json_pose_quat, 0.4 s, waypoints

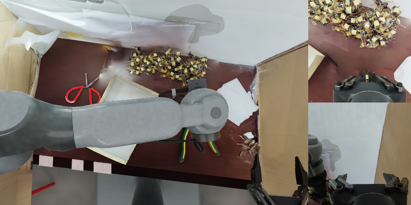R 233 -294 241, 98 -8 -18, -8 -100 -1, 89. L 381 -147 11, 20 -7 -98, 12 -99 10, 9. Camera 300 -12 717, 12 -2 -99, -1 -100 2
{"right": {"position": [0.233, -0.294, 0.241], "rotation": [0.023, 0.767, -0.033, 0.640], "gripper": 0.089}, "left": {"position": [0.381, -0.147, 0.011], "rotation": [0.042, 0.992, 0.062, 0.098], "gripper": 0.009}}

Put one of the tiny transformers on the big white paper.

{"right": {"position": [0.232, -0.294, 0.240], "rotation": [0.024, 0.767, -0.033, 0.640]}, "left": {"position": [0.387, -0.183, 0.047], "rotation": [0.074, 0.982, -0.052, 0.164], "gripper": 0.003}}
